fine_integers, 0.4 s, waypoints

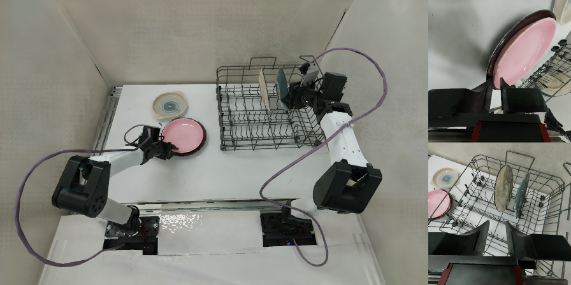R 437 -326 266, 84 34 -43, 38 -93 0, 40. L 325 164 41, 52 -22 -83, 76 -32 56, 16. Camera -116 0 857, 51 -3 -86, -3 -100 1
43742,-32553,26587,-24475,-4781,-15460,3974,32453,16354,4086,21713,14435,4473,1647

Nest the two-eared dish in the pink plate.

43742,-32548,26579,-24474,-4782,-15456,4050,30358,18170,5859,22483,15548,3540,2111
